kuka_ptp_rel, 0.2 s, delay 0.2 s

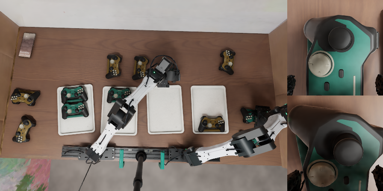R joints -61 130 99 -50 -1 34, 221 -663 37, 8 -13 -99, -99 10 -9, 78. L joints -38 146 124 -41 10 52, 459 -138 43, 26 -40 -88, -96 -2 -27, 92. Camera 142 8 1147, 17 -1 -99, 2 -100 1

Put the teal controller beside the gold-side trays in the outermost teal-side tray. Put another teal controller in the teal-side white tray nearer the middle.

R: PTP_REL {A1 0.04, A2 0.03, A3 0.16, A4 -0.09, A5 0.01, A6 0.04}
R: GRIP(78.3)
L: PTP_REL {A1 -0.01, A2 -0.15, A3 -0.26, A4 0.21, A5 0.01, A6 -0.01}
L: GRIP(91.8)
